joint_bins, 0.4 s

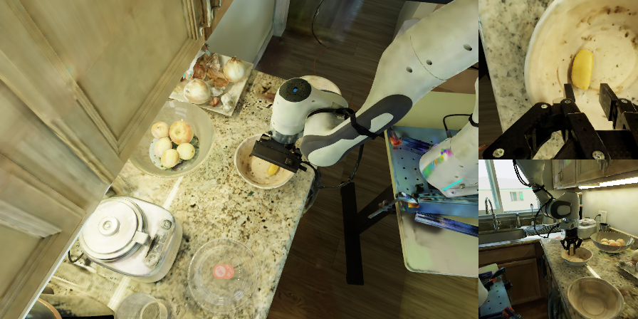R joints 21 22 -18 -131 13 152 104, 529 8 80, 0 0 -100, 93 -37 0, 33. Camera 622 471 961, 3 -45 -89, -100 -8 0

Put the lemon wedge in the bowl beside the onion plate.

125 140 133 134 134 134 126 95
